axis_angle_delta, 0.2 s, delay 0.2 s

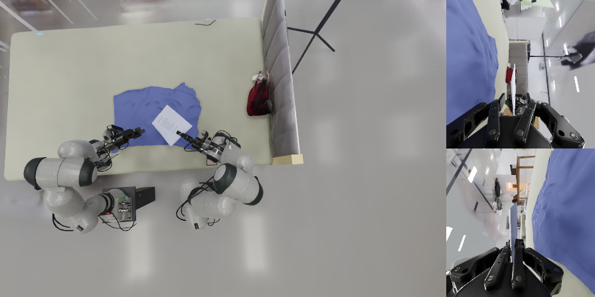R 412 -185 160, 54 84 0, 0 0 -100, 9. L 443 48 179, 36 -93 4, -1 4 100, 55. Camera 183 -469 1315, 10 0 -100, -6 -100 -1

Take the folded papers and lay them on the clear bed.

right position: 2.1 4.3 -0.2; rotation: 0.35 -0.06 0.94 2.8; gripper: 0.0
left position: 0.0 0.0 0.0; gripper: 5.5
